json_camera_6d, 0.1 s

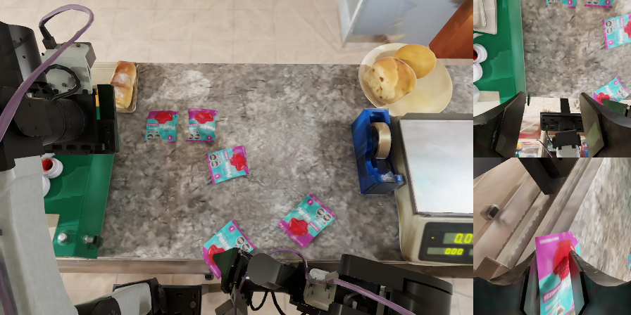R -41 261 749, -85 18 49, -44 -75 -49, 34. L -237 -32 518, -1 -16 99, 100 1 2, 63. Camera 800, -1 -36 -93
{"right": {"position": [-0.041, 0.261, 0.749], "rotation": [-0.280, 0.634, -0.721, -0.439, -0.753, -0.491], "gripper": 0.034}, "left": {"position": [-0.237, -0.032, 0.518], "rotation": [0.008, -0.987, -0.159, 1.000, 0.006, 0.015], "gripper": 0.063}}

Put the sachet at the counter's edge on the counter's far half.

{"right": {"position": [-0.016, 0.275, 0.761], "rotation": [-0.349, 0.611, -0.711, -0.515, -0.759, -0.399], "gripper": 0.013}, "left": {"position": [-0.237, -0.031, 0.519], "rotation": [0.008, -0.987, -0.158, 1.000, 0.005, 0.015], "gripper": 0.064}}
